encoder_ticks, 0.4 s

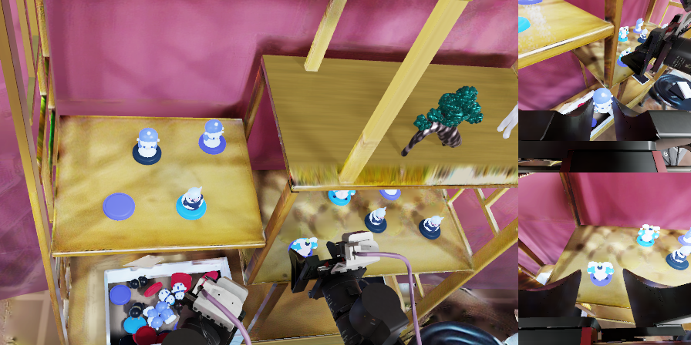R joints 23 48 52 -9 15 1, 309 -146 351, 99 14 -9, 14 -99 0, 71. L joints -50 48 60 -18 -14 -2, 223 21 376, 80 -59 -11, -60 -80 0, 30. Camera -93 195 1158, 55 -26 -79, -15 -96 22
2311,2594,2642,1941,2214,2064,71,1474,2593,2727,1840,1889,2029,30

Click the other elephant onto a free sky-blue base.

2294,2633,2625,1987,2181,2058,72,1474,2593,2727,1840,1889,2029,14
